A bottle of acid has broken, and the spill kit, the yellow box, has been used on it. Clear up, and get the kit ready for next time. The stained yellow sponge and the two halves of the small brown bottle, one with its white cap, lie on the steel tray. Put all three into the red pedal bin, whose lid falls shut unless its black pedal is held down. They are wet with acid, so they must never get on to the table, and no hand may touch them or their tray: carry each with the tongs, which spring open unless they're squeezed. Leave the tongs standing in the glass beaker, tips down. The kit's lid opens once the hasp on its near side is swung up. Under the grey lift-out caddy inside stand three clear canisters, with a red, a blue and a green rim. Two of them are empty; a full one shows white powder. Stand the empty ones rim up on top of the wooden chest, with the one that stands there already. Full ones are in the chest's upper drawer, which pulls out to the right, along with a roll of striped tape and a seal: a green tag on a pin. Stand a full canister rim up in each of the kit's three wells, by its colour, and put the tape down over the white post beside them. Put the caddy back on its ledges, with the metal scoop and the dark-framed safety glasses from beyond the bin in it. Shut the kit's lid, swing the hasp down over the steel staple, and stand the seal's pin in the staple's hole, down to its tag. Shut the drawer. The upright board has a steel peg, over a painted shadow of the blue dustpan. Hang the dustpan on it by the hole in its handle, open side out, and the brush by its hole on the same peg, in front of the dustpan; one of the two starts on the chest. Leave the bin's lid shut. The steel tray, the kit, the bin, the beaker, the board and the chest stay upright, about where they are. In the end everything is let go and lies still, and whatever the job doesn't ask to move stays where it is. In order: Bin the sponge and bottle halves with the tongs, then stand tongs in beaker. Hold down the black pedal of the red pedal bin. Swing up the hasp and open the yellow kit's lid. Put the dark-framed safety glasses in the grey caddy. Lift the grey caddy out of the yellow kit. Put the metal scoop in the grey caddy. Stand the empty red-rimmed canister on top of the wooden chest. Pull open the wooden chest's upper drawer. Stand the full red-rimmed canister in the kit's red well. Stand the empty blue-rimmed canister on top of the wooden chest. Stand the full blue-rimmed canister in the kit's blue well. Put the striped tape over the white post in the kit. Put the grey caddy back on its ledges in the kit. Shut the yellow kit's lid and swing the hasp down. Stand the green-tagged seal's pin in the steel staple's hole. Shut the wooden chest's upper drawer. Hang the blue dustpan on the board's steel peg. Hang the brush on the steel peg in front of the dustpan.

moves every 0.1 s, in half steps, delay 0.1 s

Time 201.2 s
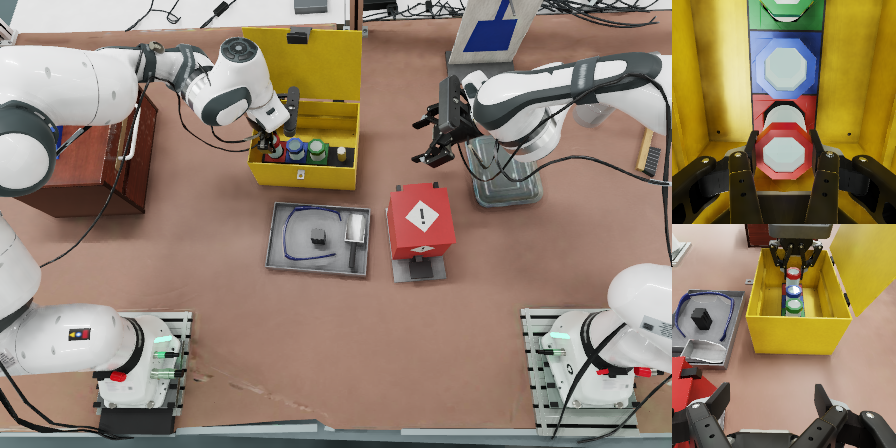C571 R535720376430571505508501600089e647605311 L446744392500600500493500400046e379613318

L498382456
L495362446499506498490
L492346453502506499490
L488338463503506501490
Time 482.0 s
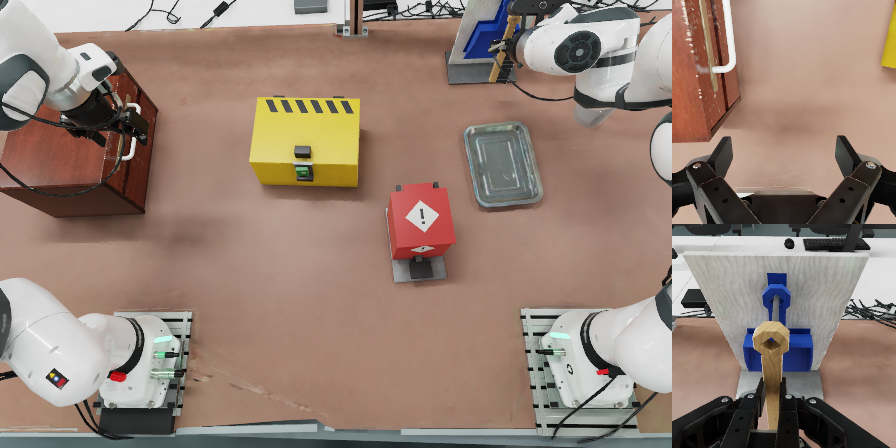C571 R598712442498571571600503500018e618606312 L381688361500600501600500500088e349592249

R505504518
R504504521500496496490
R504506521500496496490
R503508519498494496490
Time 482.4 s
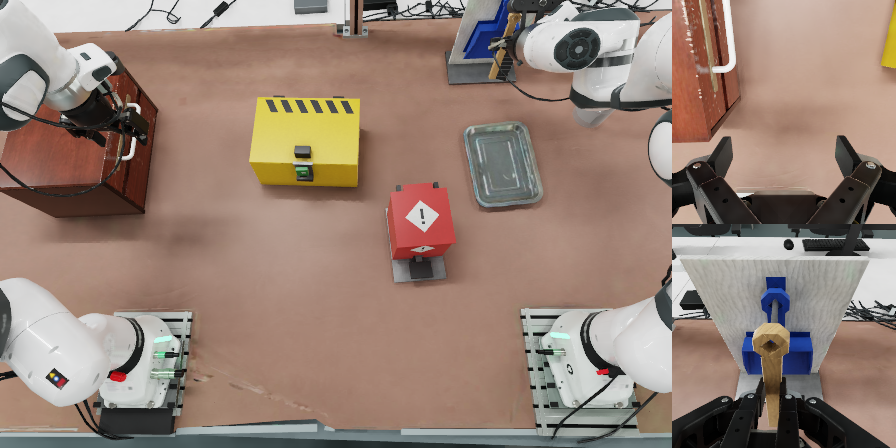C571 R598712444498570571600503500018e618607312 L381688361500600501600500500088e349592249

R503508519
R504508516
R503508514
R503506514
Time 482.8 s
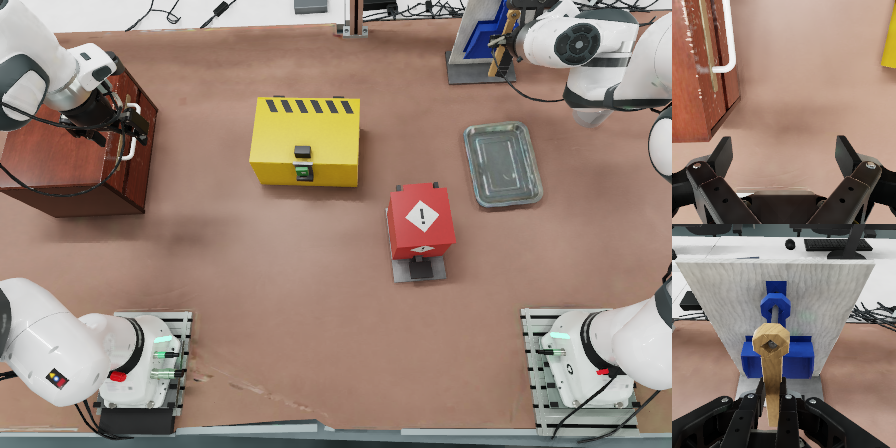C571 R598712446497571571600503501018e619607314 L381688361500600501600500500088e349592249

R502506513
R503506510
R504504507
R504504504
